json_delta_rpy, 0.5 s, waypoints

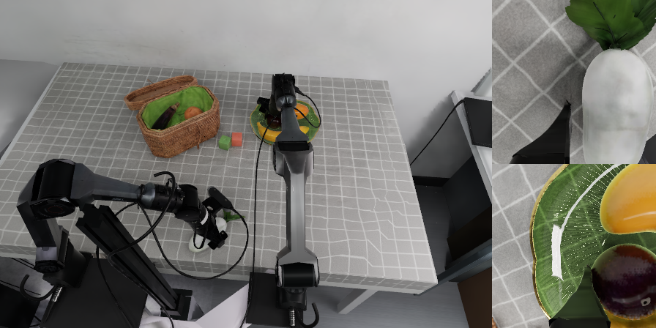R 560 -229 44, 25 5 -97, -38 -91 -15, 62. L 119 -67 30, 8 -15 -99, -66 -75 6, 82. Camera -231 -202 897, 57 5 -82, 9 -100 0

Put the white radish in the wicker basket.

{"right": {"position": {"x": 1.2, "y": -1.8, "z": -5.4}, "rotation": {"roll": -0.5, "pitch": 0.3, "yaw": 0.0}, "grip": 0.74}, "left": {"position": {"x": 0.8, "y": 4.7, "z": -3.8}, "rotation": {"roll": 0.6, "pitch": -0.2, "yaw": -0.5}, "grip": 0.14}}
